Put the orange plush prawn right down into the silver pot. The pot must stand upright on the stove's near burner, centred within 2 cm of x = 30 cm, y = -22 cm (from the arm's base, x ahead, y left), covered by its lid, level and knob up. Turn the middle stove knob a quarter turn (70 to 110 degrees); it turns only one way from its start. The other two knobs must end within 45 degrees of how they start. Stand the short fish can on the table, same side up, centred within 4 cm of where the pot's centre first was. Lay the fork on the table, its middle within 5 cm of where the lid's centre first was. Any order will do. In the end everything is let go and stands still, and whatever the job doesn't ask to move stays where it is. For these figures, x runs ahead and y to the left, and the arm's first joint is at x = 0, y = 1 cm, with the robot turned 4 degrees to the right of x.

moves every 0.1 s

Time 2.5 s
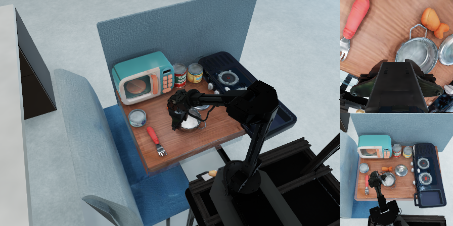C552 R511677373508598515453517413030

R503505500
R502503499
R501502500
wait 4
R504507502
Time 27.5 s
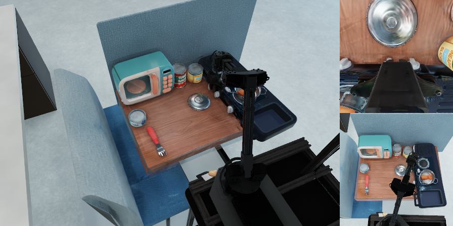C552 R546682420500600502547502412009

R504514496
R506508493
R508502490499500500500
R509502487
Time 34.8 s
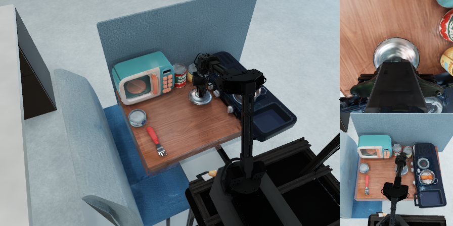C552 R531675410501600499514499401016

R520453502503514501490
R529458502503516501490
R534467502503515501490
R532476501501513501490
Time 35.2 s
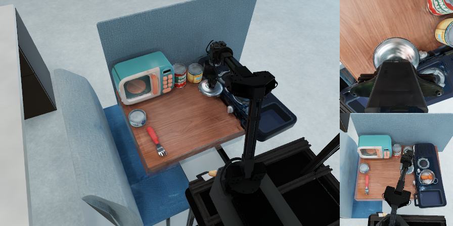C552 R541663410500600500496500400016

R534482499501513500490
R538488497501514500490
R531491497501511501490
R533490498501512501490
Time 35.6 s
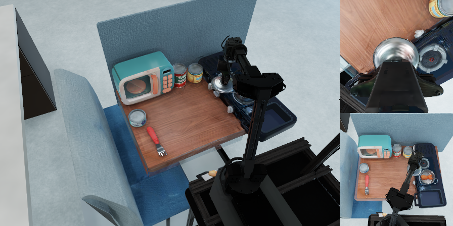C552 R553660410501600502482502402016

R537490499501513500490
R527491499501510500490
R526496498500509500490
R530499498499510501490
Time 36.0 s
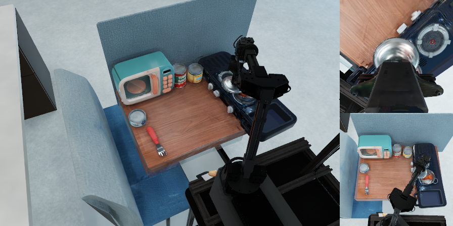C552 R563660409501600501470502405016

R532500498499511501490
R533498498500512500490
R526504498500509500490
R521508497499506501490
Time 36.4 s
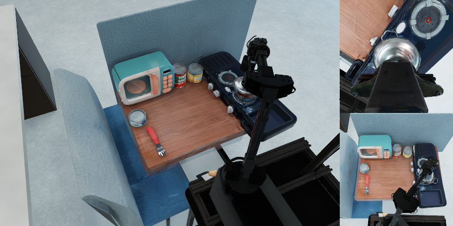C552 R573661409501600500458501409016

R513511498500504501490
R507512498
R503510499
R501508500
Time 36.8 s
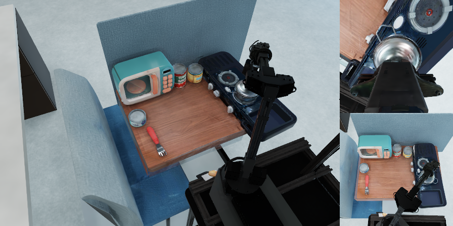C552 R575665408501600501456501410016

R501504500
hold
R501500500500500500514
R501500500500500500514
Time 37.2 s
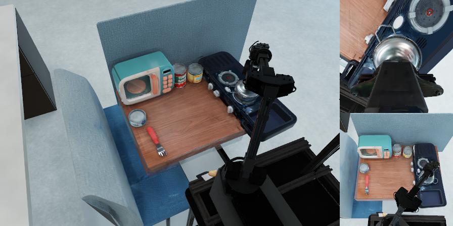C552 R575665409501600501456501410022

R501501500500500501512
R501500500
R502486500501500500500
R502472501503500499500
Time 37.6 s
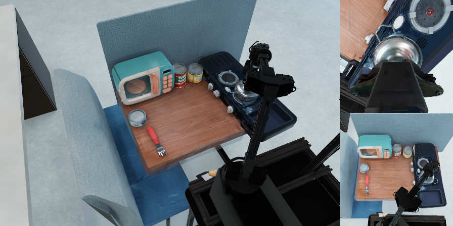C552 R575665408501600500456500410029

R488477496
R474485492502502500500
R472491491
R468497489501501500500
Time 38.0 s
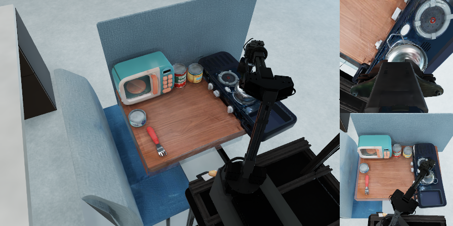C552 R568661405501600500452501412029

R466500486501504500500
R463501485501505500500
R475498491
R475499491502501500500
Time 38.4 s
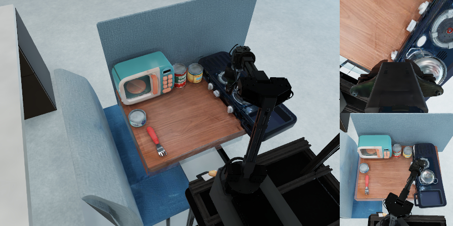C552 R557663400501600500446500416029

R471501488502505500500
R465503485501505500500
R474500490
R474500490501501501505
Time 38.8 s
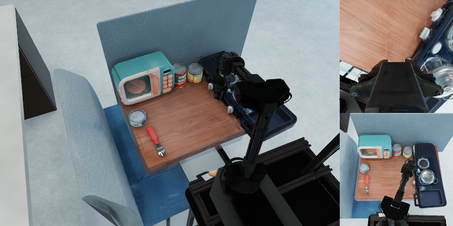C552 R546665396501600500439500420030

R470502488502505501505
R464503485502505500500
R474500489
R474500490501500501500
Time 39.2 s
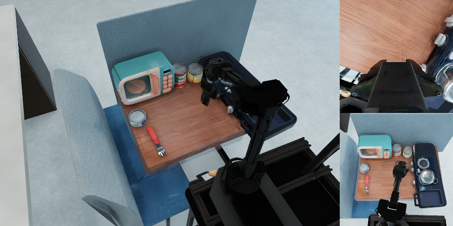C552 R536667391501600500434501425034

R470503488501505501500
R464504485501505501500
R473501488
R474503488500501500500
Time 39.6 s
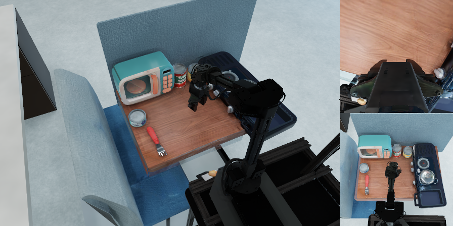C552 R525669386501600500428500431034

R470506487500505500500
R465509484500503500500
R474506487500501500500
R474506488499501500500
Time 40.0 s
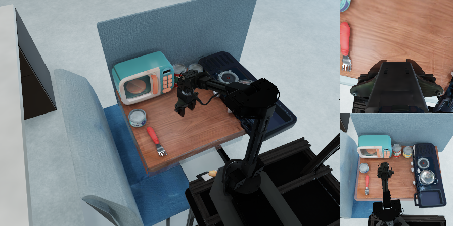C552 R515671381500600500423500436034

R469505488500504500500
R465505487501504500500
R463505486501503500505
R463505485501504501505
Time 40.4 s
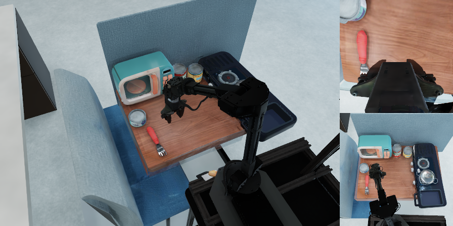C552 R503674376501600500417501445037

R472504488
R475504490500501500500
R476503491500503500500
R478504491500502500500
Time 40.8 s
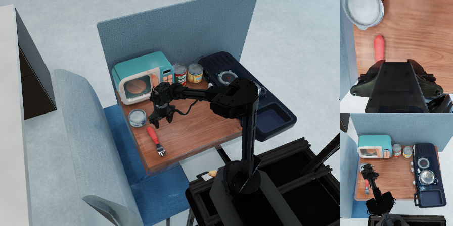C552 R494676372501600500414501449038

R482503492500501500500
R485503494500501500500
R487502496500501500500
R489501497
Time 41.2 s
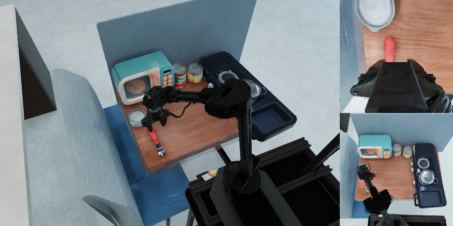C552 R489677369501600500413501451038

R493500498
R494501498501500501500
R493501498
R492502498500501500500
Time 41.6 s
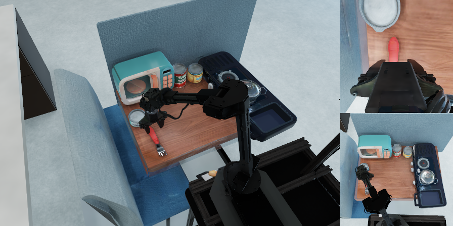C552 R487678368501600500412501452038

R493502498
R495501500
R498499501
R499498501
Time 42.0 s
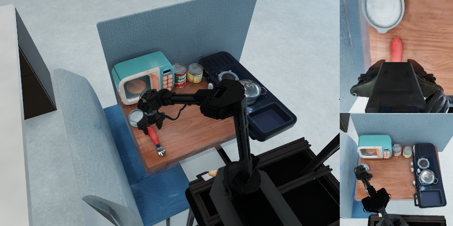C552 R485679368501600500412501452038

R498498501
R498498501
R499498501
R499498501
R499498501
R499498501
R499498501
R499498501
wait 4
R503508503500503501500
R506516504500506500500
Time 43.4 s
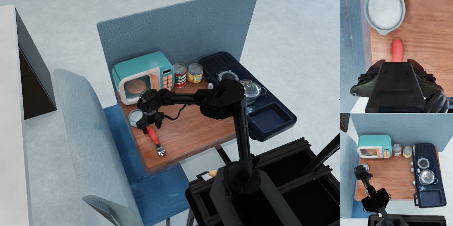C552 R484680368499600501412500453038

R506520503499505500500
R506521501498503499500
R504518500
R503516499
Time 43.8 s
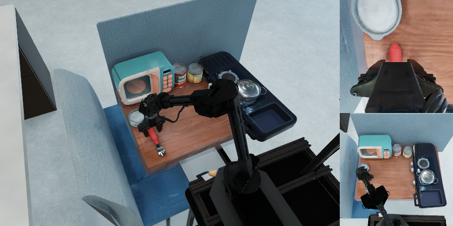C552 R485686369500600501410500456038

R503513499
R503511499
R503508499500501499462
R503505499499501499462
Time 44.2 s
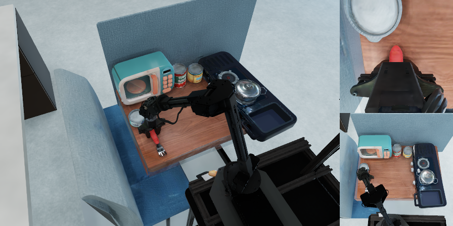C552 R485689369500600500410500456023

R503503498499501500476
R502502499499500500479
R503502499499500499479
R503503499499500499479
R501493500500500501490
R498484502501501502490
R499480502
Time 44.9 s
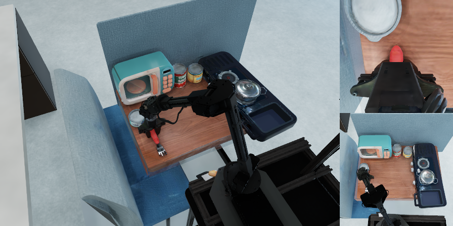C552 R485688369500600500410500456022

R500479500
R500481501
R499484501
R500490501
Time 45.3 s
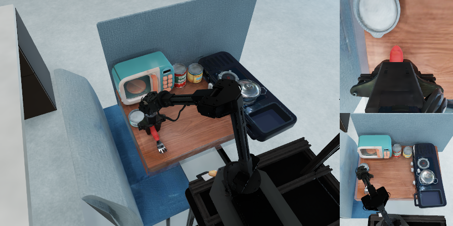C552 R485682369500600500410500456022

R500494501
R501497500
R500497500
R500496500
R501497500
R500497500
R500496500
R501497500
R500497500
R500496500
R501497500
R500497500
R508498508
R516500515
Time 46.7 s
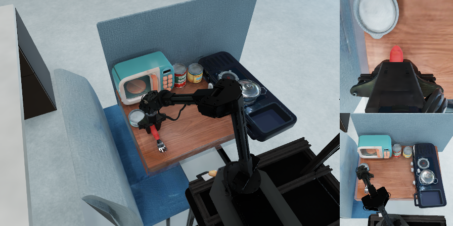C552 R486682371500600501410500456022

R524502524
R527504529499501500490
R522504522
R522503523
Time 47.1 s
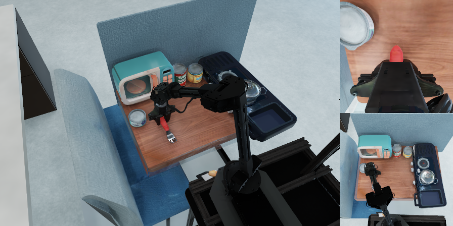C552 R495682380500600501410500456022

R525503525
R526504526499502499490
R527503528
R527503528
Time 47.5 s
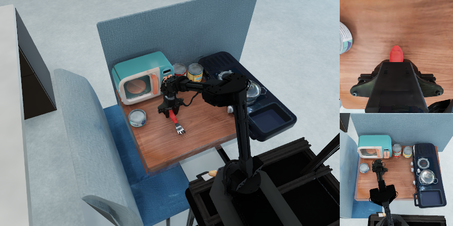C552 R503683390500600501410501456022

R524502523
R525503523
R526502526
R521503519
